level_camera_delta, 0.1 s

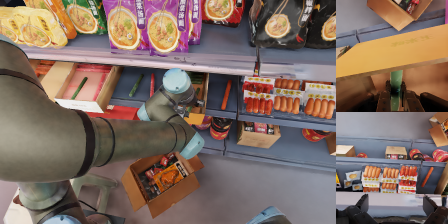R 410 319 229, 8 87 48, -99 0 15, 88. L 42 697 478, 18 92 36, -91 2 40, 16. Camera 745, -8 84 53, 100 9 0

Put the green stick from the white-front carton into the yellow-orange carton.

L500511500497500501499
